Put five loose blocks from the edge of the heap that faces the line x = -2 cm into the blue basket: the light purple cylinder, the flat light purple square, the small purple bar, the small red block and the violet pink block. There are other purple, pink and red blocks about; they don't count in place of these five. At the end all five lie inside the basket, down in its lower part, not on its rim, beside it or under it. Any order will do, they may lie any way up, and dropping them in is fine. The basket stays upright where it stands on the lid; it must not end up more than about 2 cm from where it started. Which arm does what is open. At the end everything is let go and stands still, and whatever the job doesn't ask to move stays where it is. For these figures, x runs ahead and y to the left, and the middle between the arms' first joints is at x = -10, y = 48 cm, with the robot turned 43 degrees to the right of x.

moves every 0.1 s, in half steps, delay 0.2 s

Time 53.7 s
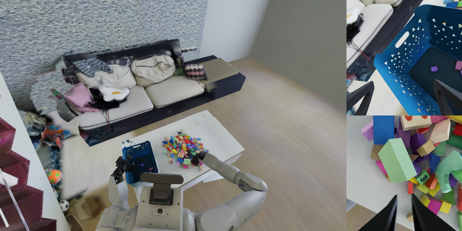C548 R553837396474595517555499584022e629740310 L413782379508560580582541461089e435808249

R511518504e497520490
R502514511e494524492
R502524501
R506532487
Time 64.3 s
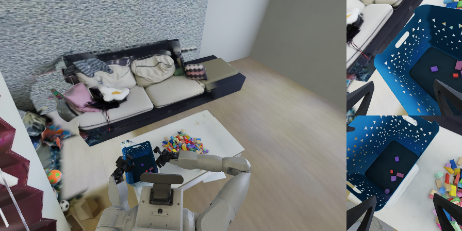C548 R475774378449579534556500583087e609728339 L413782379508560580582541461089e435808249

R501502496e501492503
R503502497
R503502499
hold
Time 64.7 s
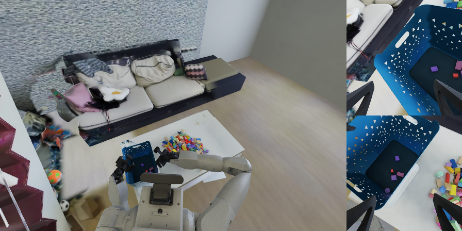C548 R475774377449579534555500583087e610727339 L413782379508560580582541461089e435808249

hold
hold
hold
hold
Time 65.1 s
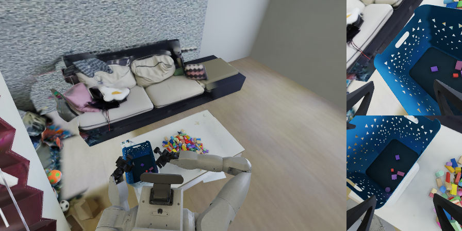C548 R475774377449579533555500584087e610727339 L413782379508560580582541461089e435808249

hold
hold
hold
hold
